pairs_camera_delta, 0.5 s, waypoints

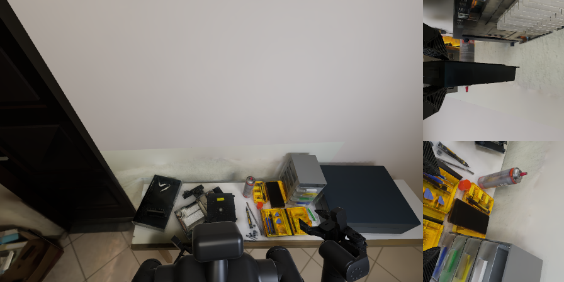R 445 348 969, -34 -16 93, 91 -30 29, 95. L 22 404 1026, 55 -62 56, 1 -67 -74, 35. Camera 1156, 0 -67 -74

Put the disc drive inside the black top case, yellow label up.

L: position x=-176 y=-65 z=+35 rotation rx=-7.2 ry=+5.0 rz=+5.2 grip=-35
